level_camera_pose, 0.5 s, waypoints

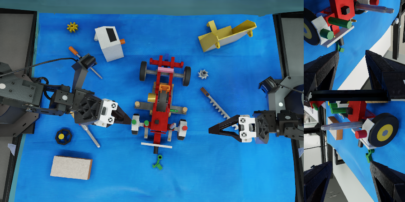R 167 529 49, -91 42 3, 42 90 6, 46. L -65 518 75, 80 58 -12, 56 -81 -16, 33. Camera 657, 1 97 23, 100 -1 0
R542632262409542503542590506046 L484630269580558488556419484033

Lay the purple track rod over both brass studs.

R544629262408539499530572563047 L474637273547587486587456524034
